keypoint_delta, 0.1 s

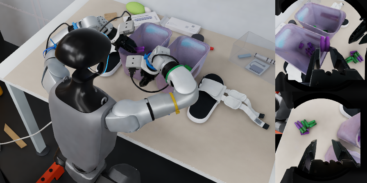R 18 793 792, -35 91 23, 9 -21 97, 43. L -10 745 917, 76 65 0, -6 8 -99, 25. Camera 929, 0 74 68, 100 0 0

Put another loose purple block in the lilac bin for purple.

R467531490545508451498521458 L519508527487513556477517507
